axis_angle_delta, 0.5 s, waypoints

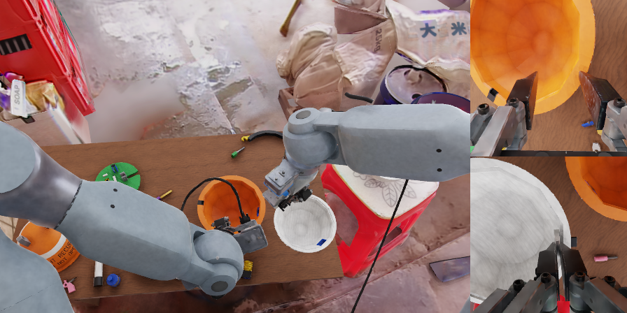R 398 -126 613, -1 0 -100, 79 61 -1, 4. L 346 28 574, 44 -9 -89, -87 -30 -40, 38. Camera 103 31 1381, 50 -4 -87, -8 -100 0

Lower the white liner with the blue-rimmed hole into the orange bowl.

right position: 3.4 17.3 3.6; rotation: 0.01 -0.02 1.00 33.2; gripper: 0.0
left position: 10.6 17.5 1.7; rotation: -0.74 0.67 0.09 13.8; gripper: 4.0
